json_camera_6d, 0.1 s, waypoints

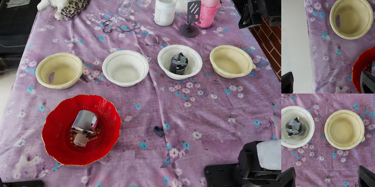R 280 -171 472, -9 14 99, 99 -11 11, 77. L -347 -100 410, -3 23 97, 100 2 3, 81. Camera 557, 4 -56 -83
{"right": {"position": [0.280, -0.171, 0.472], "rotation": [-0.123, -0.984, 0.132, 0.988, -0.109, 0.111], "gripper": 0.077}, "left": {"position": [-0.347, -0.100, 0.410], "rotation": [0.012, -0.973, 0.230, 0.999, 0.019, 0.029], "gripper": 0.081}}

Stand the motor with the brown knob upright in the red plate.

{"right": {"position": [0.227, -0.161, 0.533], "rotation": [-0.218, -0.948, 0.231, 0.971, -0.186, 0.151], "gripper": 0.076}, "left": {"position": [-0.294, -0.058, 0.428], "rotation": [0.023, -0.966, 0.258, 0.993, 0.052, 0.109], "gripper": 0.080}}
